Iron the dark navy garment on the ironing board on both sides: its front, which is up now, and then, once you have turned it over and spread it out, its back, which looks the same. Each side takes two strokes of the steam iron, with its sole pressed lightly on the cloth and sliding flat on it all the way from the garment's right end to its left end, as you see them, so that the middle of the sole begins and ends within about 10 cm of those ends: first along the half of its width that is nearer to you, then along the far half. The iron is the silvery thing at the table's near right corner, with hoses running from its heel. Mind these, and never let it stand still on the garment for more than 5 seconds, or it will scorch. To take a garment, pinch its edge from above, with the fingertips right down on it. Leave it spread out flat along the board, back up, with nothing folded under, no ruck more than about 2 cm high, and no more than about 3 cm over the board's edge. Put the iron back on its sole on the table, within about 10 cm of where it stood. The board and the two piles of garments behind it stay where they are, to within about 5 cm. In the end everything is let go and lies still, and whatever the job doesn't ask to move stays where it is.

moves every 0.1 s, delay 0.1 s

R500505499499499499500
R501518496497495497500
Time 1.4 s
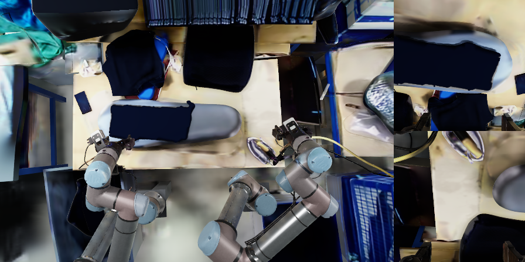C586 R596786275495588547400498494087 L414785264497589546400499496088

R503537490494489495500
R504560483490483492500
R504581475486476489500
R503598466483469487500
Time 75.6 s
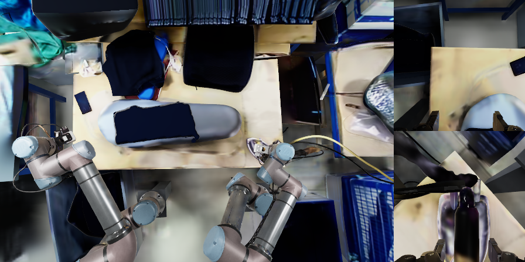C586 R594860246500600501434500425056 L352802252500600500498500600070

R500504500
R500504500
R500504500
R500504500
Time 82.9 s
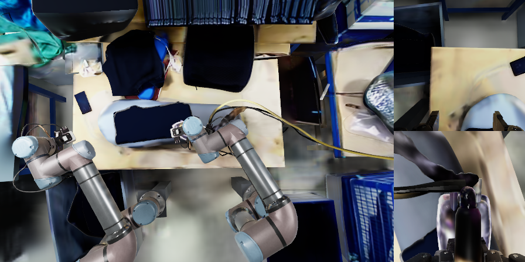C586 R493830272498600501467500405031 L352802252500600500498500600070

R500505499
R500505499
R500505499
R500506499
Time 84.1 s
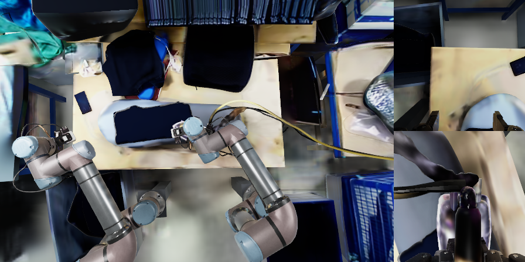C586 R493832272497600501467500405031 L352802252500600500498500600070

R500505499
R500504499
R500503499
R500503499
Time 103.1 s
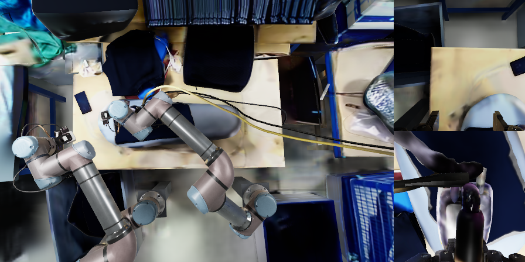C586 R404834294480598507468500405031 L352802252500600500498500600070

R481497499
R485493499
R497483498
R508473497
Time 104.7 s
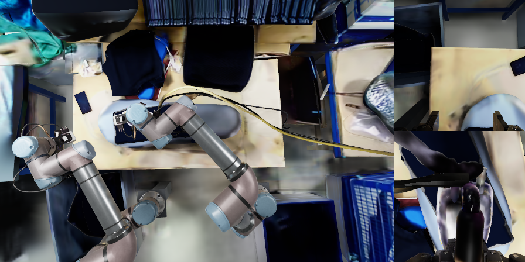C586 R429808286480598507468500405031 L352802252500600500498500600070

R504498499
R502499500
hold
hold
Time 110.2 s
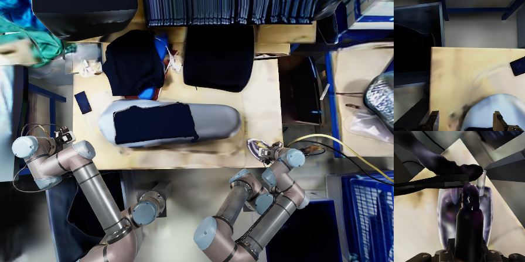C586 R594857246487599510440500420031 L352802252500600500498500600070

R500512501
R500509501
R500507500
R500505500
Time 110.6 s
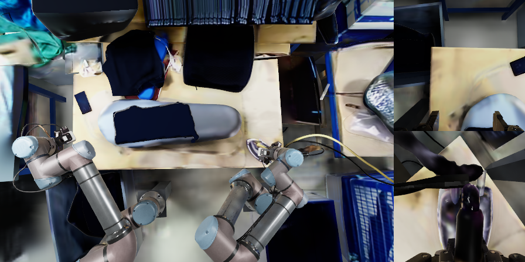C586 R594860246487599510440500420031 L352802252500600500498500600070

R500503500
R500501500500500500517
R500500500501500500517
R500500500501500500517
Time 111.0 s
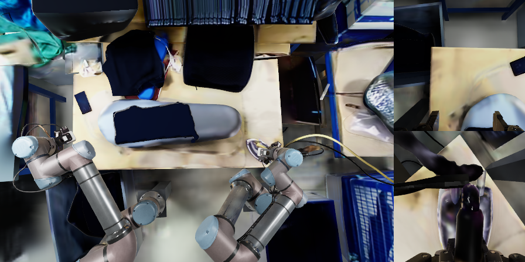C586 R594862246487599510440500420031 L352802252500600500498500600070

R500500500501500500517
R500500500500500500517
hold
hold
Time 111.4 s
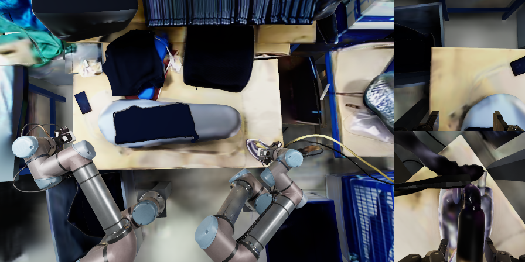C586 R594861247487599511440501420048 L352802252500600500498500600070

hold
hold
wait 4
R501498500500500500517
R501497501500500500517
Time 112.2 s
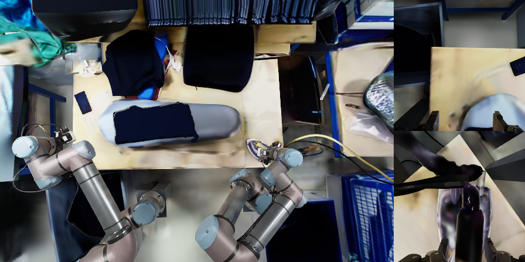C586 R594862246486599510440500420048 L352802252500600500498500600070

R501491501500500500522
R501485500501500500522
R500466500501500500515
R500449500
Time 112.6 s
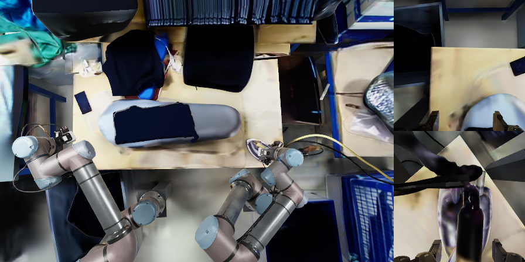C586 R594860246486599510440499420066 L352802252500600500498500600070

R500435500
R500425500
R500441500
R499458500
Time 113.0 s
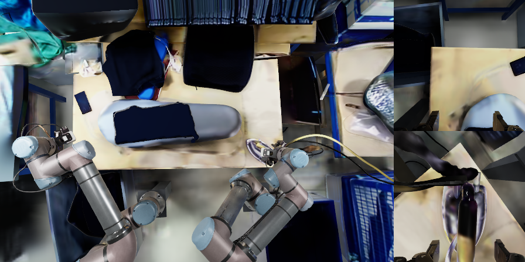C586 R594846246486599510440500420070 L352802252500600500498500600070

R499476500
R499488500
R499494500
R500497500
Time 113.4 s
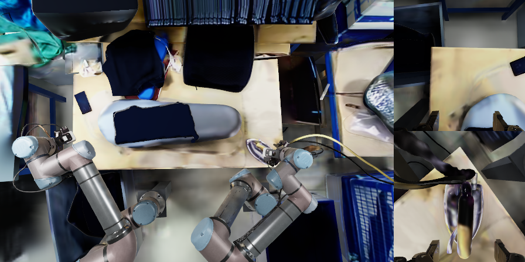C586 R594838246486599510440500420070 L352802252500600500498500600070

hold
hold
hold
hold
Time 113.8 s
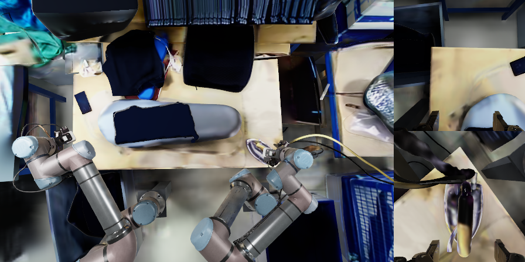C586 R594837246486599510440500420070 L352802252500600500498500600070

hold
hold
hold
hold
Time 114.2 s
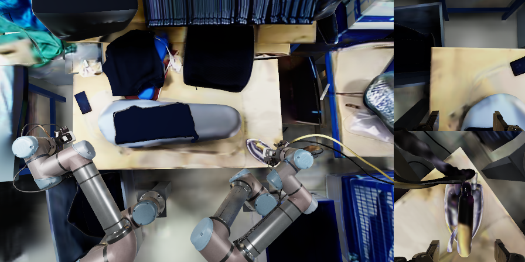C586 R594837246486599511440500420070 L352802252500600500498500600070

hold
hold
hold
hold
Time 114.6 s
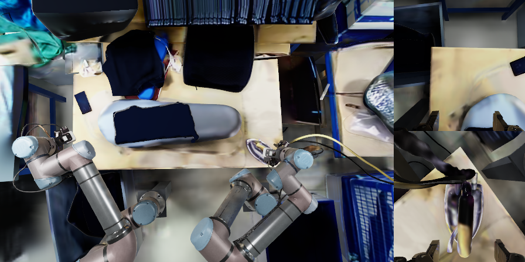C586 R594838246486599511440500420070 L352802252500600500498500600070

hold
hold
hold
hold
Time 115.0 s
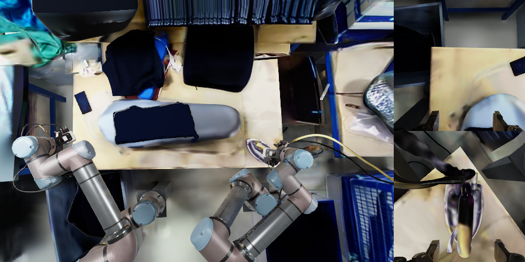C586 R594838246486599511440500420070 L352802252500600500498500600070

done
